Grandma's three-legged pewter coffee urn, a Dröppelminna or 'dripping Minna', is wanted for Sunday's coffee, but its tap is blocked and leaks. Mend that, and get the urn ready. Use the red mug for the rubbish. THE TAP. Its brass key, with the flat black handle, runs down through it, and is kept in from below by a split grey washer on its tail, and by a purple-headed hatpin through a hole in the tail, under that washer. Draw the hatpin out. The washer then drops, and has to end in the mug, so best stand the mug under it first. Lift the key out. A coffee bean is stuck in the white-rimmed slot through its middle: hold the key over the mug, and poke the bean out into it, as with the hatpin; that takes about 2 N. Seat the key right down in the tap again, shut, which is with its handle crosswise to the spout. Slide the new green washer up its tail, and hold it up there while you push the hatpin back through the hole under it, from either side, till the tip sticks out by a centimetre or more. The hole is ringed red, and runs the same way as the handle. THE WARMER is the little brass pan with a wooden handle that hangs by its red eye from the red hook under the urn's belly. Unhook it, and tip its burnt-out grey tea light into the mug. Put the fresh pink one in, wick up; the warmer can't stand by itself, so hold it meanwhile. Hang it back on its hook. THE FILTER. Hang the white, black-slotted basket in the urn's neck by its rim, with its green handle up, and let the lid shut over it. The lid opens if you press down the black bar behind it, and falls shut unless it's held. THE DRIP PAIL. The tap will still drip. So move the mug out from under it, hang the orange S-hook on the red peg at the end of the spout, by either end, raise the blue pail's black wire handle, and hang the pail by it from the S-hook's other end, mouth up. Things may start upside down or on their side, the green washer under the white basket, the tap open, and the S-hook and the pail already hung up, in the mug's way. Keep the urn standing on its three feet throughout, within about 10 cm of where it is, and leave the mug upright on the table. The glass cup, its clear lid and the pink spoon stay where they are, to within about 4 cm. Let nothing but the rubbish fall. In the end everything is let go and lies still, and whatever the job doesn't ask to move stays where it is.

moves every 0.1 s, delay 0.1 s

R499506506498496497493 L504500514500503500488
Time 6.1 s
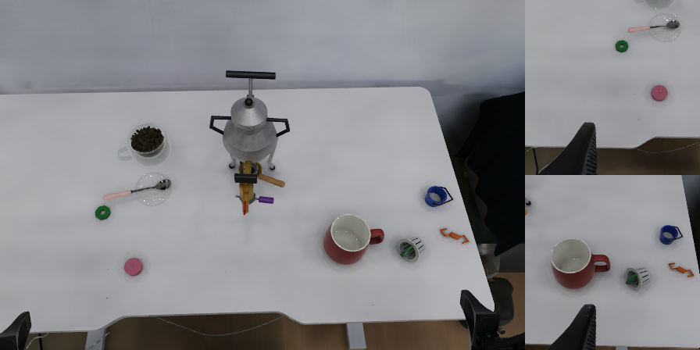C561 R575624279498565576600497505100 L418623272495568574600499508100

R497511513497492494493 L508500529501506500488
R496515519496489492500 L512500541502508499494
R497510516497491494500 L510499532502506499500
R496509515497490494492 L511497533502507499489
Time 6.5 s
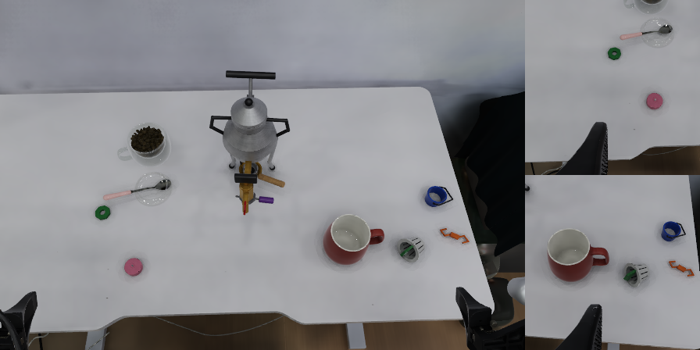C561 R574628282497568573599492511093 L420623280499568574600498502088

R495511515496489493492 L513497536501509499489
R495514517496488491500 L516497542502511499494
R497510513497491493500 L512497531502508499500
R496509512497491493492 L514496531502509499488
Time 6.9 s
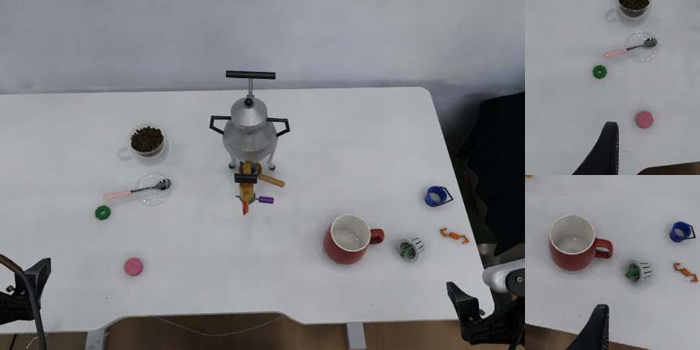C561 R573632286495572569596485523086 L424623291506568573600498493077

R496511513496490493492 L517496534501510499489
R495514515496487492500 L520495541501512498495
R496510511497491494500 L515492531502509498500
R496510511497491494493 L516491531503509498488
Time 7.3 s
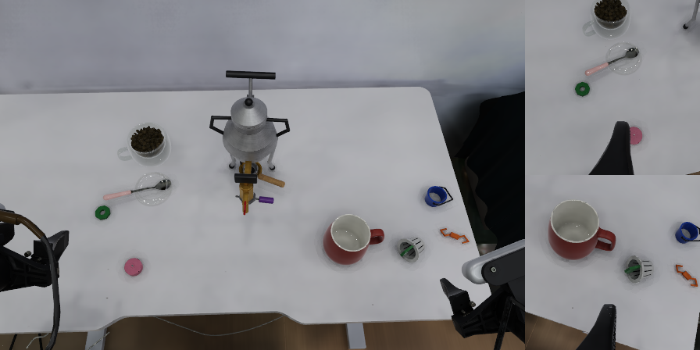C561 R572636289493576565592479533079 L429623301516569571598497481066

R496512511496490493493 L518491534502510499488
R496514513496488492500 L521492540502512499494
R498510510497491493500 L517492530503509499500
R498510510497490493492 L519493530503509499488
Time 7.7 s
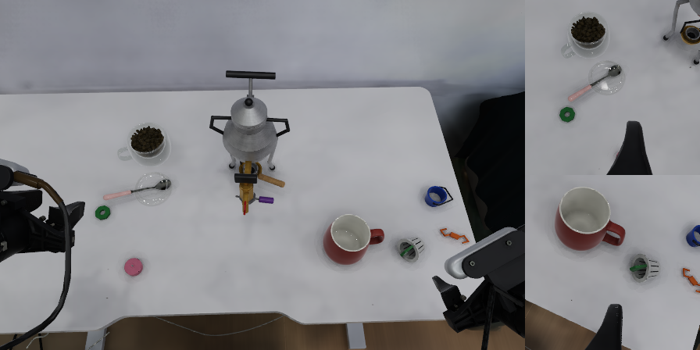C561 R571640292491579560587476544072 L434622311524569568595496470054

R498513510497489492492 L522493533502510499488
R498516511496487491500 L525493538502512499495
R498511509497491493500 L518494528502509499500
R498511509497490493492 L519495528502509499488
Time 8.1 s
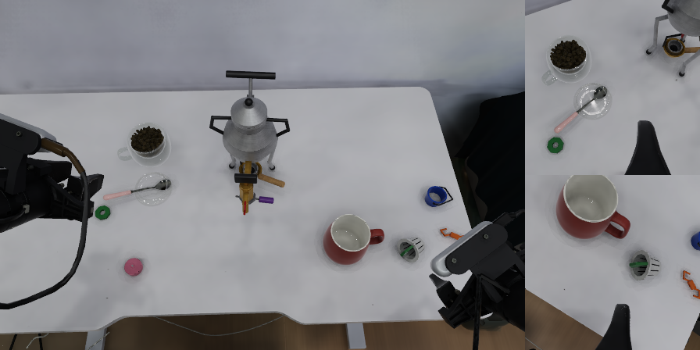C561 R570644294491583556579472554065 L440622321533569565591495460043

R498513509496490493492 L522496531501510499488
R498516511496488492500 L527495537502512499494
R498511508497490494500 L520495527502509499500
R499511508497489493493 L520497527502509498489
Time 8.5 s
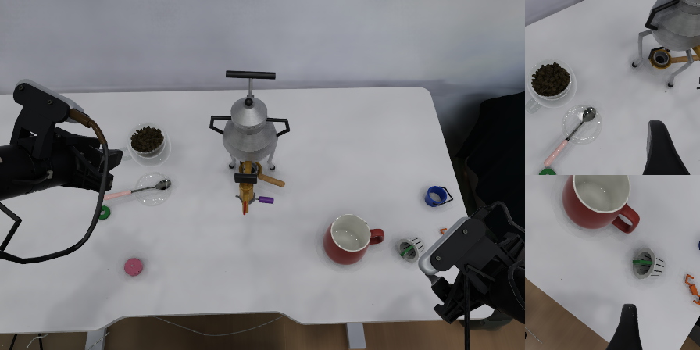C561 R569648297492586551571470563058 L447622331541569560586494449031

R498513509496488492493 L523498530502510498489
R498516510496487492500 L528499534502513498494
R499511509498490494500 L522499523501510498500
R499511509498490494492 L523500523501511498489
